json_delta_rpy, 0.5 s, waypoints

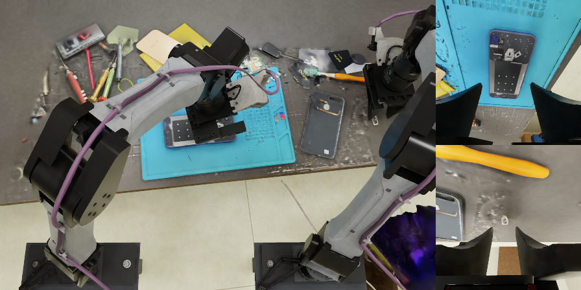R 326 -402 32, -1 1 -100, 11 -99 -1, 41. L 292 -2 52, 4 -20 -98, -97 -26 1, 86. Camera -1 0 852, 29 -4 -96, 0 -100 5

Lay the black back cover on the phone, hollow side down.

{"right": {"position": {"x": 15.1, "y": 84.2, "z": 33.7}, "rotation": {"roll": -0.2, "pitch": -13.4, "yaw": -16.1}, "grip": 1.00}, "left": {"position": {"x": 8.4, "y": 14.2, "z": 86.8}, "rotation": {"roll": -32.5, "pitch": 19.1, "yaw": 37.0}, "grip": 1.00}}
